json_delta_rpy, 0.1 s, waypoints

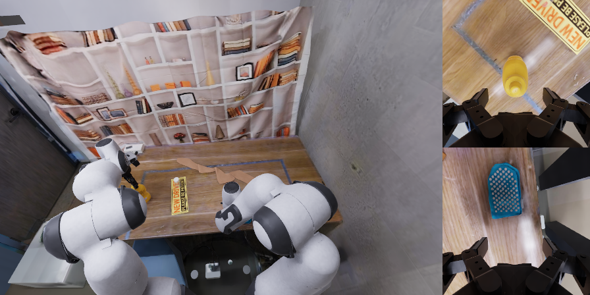R 350 -89 50, 0 0 -100, -98 20 0, 85. L 539 460 210, -1 0 -100, -69 -72 1, 85. Camera -74 -26 1088, 69 -4 -72, -9 -100 -3

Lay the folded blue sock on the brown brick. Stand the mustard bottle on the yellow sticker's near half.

{"right": {"position": {"x": 2.0, "y": -54.0, "z": -2.6}, "rotation": {"roll": -0.2, "pitch": -0.4, "yaw": 5.9}}, "left": {"position": {"x": 1.0, "y": 0.0, "z": -20.5}, "rotation": {"roll": 0.3, "pitch": -0.2, "yaw": 0.0}}}
